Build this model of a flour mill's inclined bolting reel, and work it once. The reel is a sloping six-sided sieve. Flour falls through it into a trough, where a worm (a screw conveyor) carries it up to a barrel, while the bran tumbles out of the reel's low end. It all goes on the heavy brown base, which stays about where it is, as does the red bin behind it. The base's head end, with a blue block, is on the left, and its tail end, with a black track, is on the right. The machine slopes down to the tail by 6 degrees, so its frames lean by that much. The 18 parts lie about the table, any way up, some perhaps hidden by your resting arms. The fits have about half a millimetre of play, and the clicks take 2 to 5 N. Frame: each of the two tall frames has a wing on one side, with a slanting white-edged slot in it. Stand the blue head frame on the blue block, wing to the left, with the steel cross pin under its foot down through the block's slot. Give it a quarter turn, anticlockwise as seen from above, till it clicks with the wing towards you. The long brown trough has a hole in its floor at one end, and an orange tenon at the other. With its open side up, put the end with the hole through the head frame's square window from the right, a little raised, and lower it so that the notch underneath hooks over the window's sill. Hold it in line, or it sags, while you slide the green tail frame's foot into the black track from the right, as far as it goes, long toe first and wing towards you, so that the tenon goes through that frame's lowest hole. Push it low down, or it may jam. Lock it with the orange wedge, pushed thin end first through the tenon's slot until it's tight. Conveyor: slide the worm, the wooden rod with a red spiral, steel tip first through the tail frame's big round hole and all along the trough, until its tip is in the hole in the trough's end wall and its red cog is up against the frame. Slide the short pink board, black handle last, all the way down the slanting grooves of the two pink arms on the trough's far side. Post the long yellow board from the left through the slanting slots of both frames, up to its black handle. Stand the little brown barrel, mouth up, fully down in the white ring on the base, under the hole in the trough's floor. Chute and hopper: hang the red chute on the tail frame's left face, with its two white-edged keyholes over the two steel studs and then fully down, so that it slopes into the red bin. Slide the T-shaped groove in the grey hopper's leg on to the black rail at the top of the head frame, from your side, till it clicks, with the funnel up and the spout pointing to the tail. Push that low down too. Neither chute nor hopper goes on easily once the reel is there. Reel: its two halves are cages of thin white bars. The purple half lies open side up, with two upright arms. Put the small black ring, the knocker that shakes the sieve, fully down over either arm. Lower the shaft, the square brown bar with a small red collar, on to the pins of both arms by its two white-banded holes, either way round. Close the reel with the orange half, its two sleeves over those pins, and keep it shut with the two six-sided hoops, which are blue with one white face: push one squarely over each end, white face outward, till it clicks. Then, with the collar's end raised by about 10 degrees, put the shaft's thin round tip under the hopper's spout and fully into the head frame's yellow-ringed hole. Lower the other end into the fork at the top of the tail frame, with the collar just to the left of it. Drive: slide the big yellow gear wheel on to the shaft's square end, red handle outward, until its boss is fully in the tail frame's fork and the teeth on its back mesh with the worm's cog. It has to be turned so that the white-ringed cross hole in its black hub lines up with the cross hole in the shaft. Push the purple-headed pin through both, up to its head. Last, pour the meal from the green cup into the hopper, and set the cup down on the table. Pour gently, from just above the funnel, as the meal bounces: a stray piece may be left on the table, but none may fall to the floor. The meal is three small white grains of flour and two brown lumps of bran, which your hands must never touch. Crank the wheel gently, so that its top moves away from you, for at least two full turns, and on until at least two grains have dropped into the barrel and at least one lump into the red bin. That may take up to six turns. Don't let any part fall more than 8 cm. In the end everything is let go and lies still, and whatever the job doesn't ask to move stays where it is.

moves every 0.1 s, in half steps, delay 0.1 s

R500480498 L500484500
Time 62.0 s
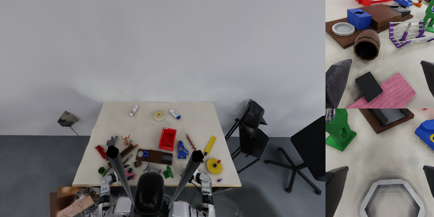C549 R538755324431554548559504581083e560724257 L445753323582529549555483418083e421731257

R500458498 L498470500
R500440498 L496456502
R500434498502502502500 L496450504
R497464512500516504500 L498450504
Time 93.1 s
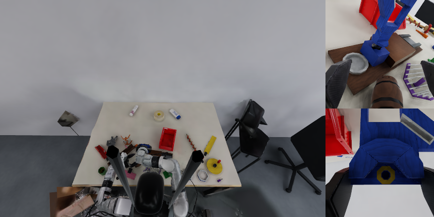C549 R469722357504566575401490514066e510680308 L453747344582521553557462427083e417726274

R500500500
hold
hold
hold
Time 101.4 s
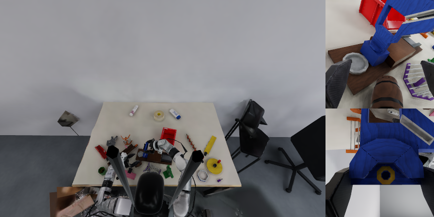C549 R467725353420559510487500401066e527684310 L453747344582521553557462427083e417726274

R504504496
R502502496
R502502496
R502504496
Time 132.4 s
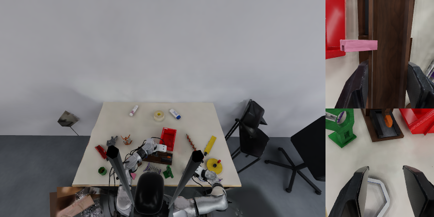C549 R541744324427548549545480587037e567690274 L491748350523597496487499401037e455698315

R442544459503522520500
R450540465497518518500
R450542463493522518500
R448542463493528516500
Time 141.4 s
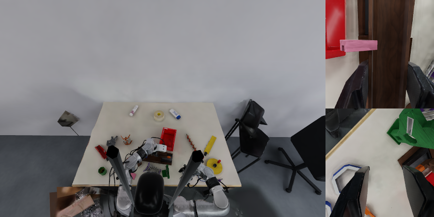C549 R530735313459591507427462557035e566682270 L491748350523597496487499401037e455698315

R480488507515466479500
R478488507515466479500
R476488505517466479500
R474490505517464479500
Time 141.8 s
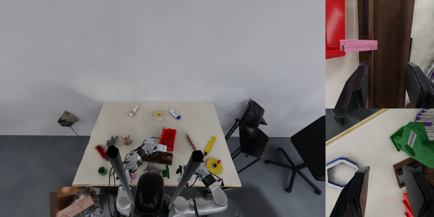C549 R526734312470595505412470536036e566683274 L491748350523597496487499401037e455698315

R474490505517464479500e496516532
R472492505515466479500e494518536
R470490508517468479500
R468486508519466479500
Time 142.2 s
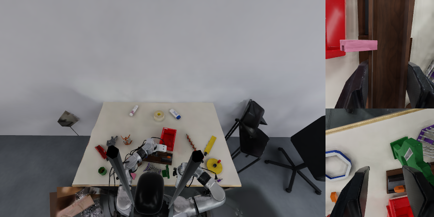C549 R521734311482598506403481513036e565685280 L491748350523597496487499401037e455698315

R466492504517468479500
R466494504515472481500
R474494505513480485500
R480496503509486490500
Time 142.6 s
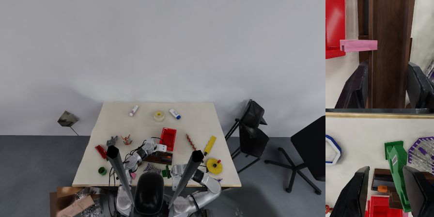C549 R515734310492599511401493492036e562687287 L491748350523597496487499401037e455698315

R482498503508490492500
R480498503506492494500e483486523
R482498505506492494500e481480521
R484500503504492494500
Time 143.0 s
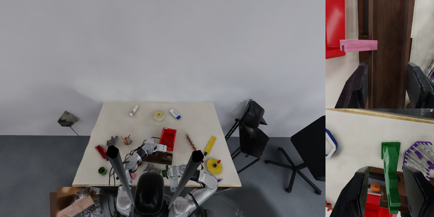C549 R513734310496599515401499485036e559686292 L491748350523597496487499401037e455698315

R482504499502492496500
R484498503504496498500
R490496507
R494494508e494486502
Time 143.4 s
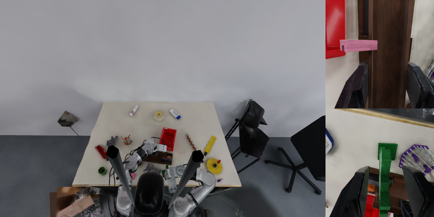C549 R511735309498599515402501481036e557685294 L491748350523597496487499401037e455698315

R496494508e496486500
R496496506
R496498504
R496496506
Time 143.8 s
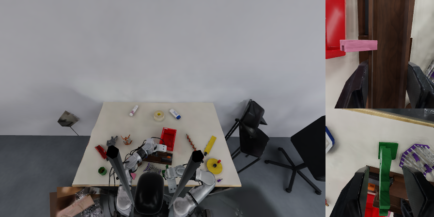C549 R511735309499599515402502481036e557684294 L491748350523597496487499401037e455698315

R496494506
R498496504
R498496502
hold
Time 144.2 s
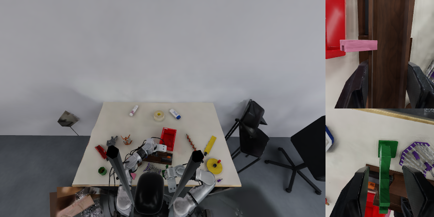C549 R510734310498599516402501481036e556684294 L491748350523597496487499401037e455698315

hold
hold
hold
R498522506500504500500
R497544512500508500500
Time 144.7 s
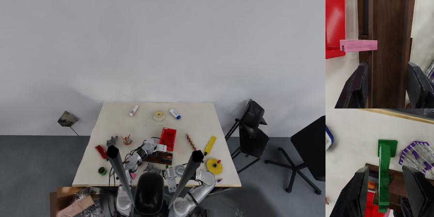C549 R510735310498599516402501481036e556685295 L491748350523597496487499401037e455698315

R499560514502508500500
R503558514502506498500
R503536510
R502528508
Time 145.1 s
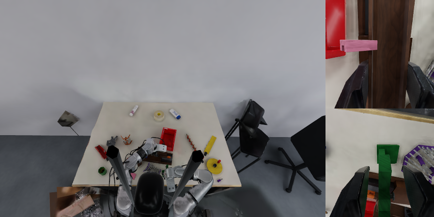C549 R509744312498599516401501485036e555688297 L491748350523597496487499401037e455698315

R502524504
R502520502e498500502
R502510500e498494502
R502506498500500500465
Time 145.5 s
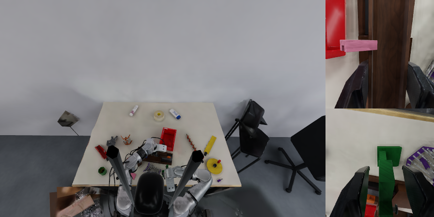C549 R509746312499599516401501485036e555690298 L491748350523597496487499401037e455698315

R502506498500500500465
R502504498500500500478
R504502498500500498489
R504502498500500498489
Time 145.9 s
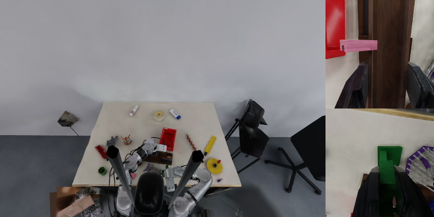C549 R509746313498599517401501485012e555689298 L491748350523597496487499401037e455698315

R502502498500500500489
R502492498
R502482498
R500468498
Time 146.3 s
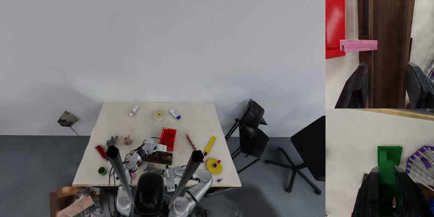C549 R510746313499599517401501486012e555688297 L491748350523597496487499401037e455698315

R496458498
R496468500
R496482498
R496492498
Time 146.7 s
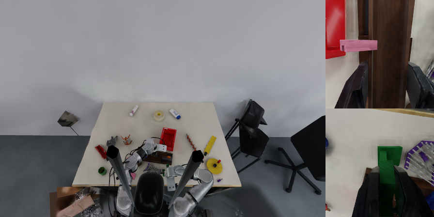C549 R510741312499599516401501485012e555686296 L491748350523597496487499401037e455698315

R496494502
R496494502
R496494502
R496496502
